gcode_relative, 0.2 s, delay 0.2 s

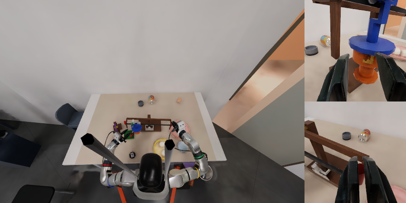R 369 -149 273, 84 50 -22, 51 -86 0, 7. L 321 205 190, 74 -66 8, -67 -74 6, 32. Camera -71 -6 1077, 63 2 -78, 3 -100 0

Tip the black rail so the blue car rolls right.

T1 G91 G1 X0.0 Y-0.9 Z0.9 A0.0 B-0.2 C-0.2 S6.3
T2 G91 G1 X0.0 Y0.0 Z0.0 A0.0 B0.0 C0.0 S33.2
